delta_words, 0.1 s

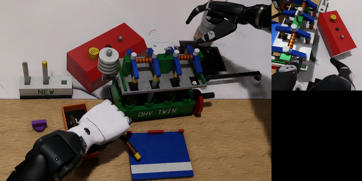R 236 556 634, -64 76 -14, -39 -17 90, 52, tips -1 82 174, -2 149 179, -14 100 120, -32 100 119, -50 103 119. L 74 703 410, 31 91 27, 61 -40 68, 10, tips -1 105 161, -4 136 172, 7 102 116, 26 106 115, 44 111 111. Camera 759, 13 78 61, 99 -16 0

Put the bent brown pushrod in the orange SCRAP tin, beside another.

R right 0 tipaway 0 open 5 L left 29 up 17 away 11 tipaway 3 cw 8 tipleft 6 close 10t500500500i500500500
